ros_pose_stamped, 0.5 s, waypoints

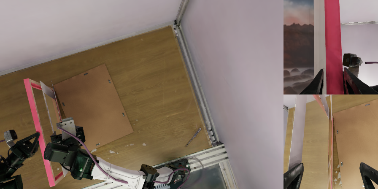R 354 73 283, 58 29 -76, 0 -93 -36, 70. L 367 169 323, 52 -85 -6, 1 -7 100, 21. Camera 331 -248 1233, 8 -2 -100, -29 -96 0
right_pose: {position: {x: 0.3543, y: 0.0731, z: 0.2832}, orientation: {x: -0.936, y: 0.058, z: -0.300, w: 0.176}}
right_gripper: {position: 0.0701}
left_pose: {position: {x: 0.3669, y: 0.1694, z: 0.3233}, orientation: {x: 0.705, y: 0.187, z: 0.196, w: 0.656}}
left_gripper: {position: 0.0208}

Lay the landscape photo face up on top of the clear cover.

right_pose: {position: {x: 0.3536, y: 0.0742, z: 0.2645}, orientation: {x: -0.942, y: 0.054, z: -0.298, w: 0.145}}
right_gripper: {position: 0.0703}
left_pose: {position: {x: 0.3669, y: 0.1694, z: 0.3234}, orientation: {x: 0.705, y: 0.187, z: 0.196, w: 0.656}}
left_gripper: {position: 0.0000}
